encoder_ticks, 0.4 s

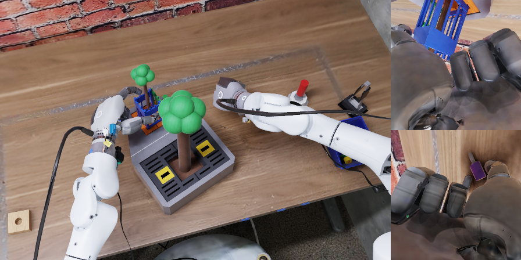R joints -15 -50 -63 -94 -74 8 30, 624 -221 18, 33 -55 -77, -86 -51 -1, 31, tips -58 -145 230, -56 -186 231, -26 -148 133, -5 -150 127, 11 -158 120. L joints 48 29 27 -107 22 20 -4, 613 47 146, 22 -64 -74, 95 32 0, 73, tips -84 127 218, -83 213 217, -34 149 119, -15 153 120, 4 157 115. Camera 37 86 1112, 44 -13 -89, -29 -96 0
1880,1476,1329,979,1212,2141,2390,31,-58,-145,230,-56,-186,231,-26,-148,133,-5,-150,127,11,-158,120,2598,2382,2351,828,2304,2278,2001,73,-84,127,218,-83,213,217,-34,149,119,-15,153,120,4,157,115

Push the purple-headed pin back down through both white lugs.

1876,1482,1324,992,1205,2135,2382,32,-58,-145,230,-56,-186,231,-26,-148,133,-5,-150,127,11,-158,120,2598,2382,2351,828,2304,2278,2001,75,-84,127,218,-83,213,217,-34,149,119,-15,153,120,4,157,115
